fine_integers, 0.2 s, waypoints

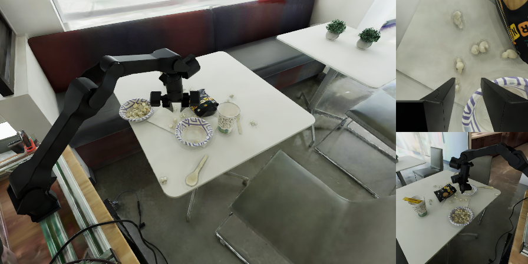R 515 67 79, 13 15 -98, 78 -63 1, 29. Camera 173 -423 622, 46 48 -75, 75 -66 3
51490,6738,7948,-27530,-13131,-2805,2861

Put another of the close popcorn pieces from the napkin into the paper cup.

50676,7645,7172,-27123,-14098,-2034,2832
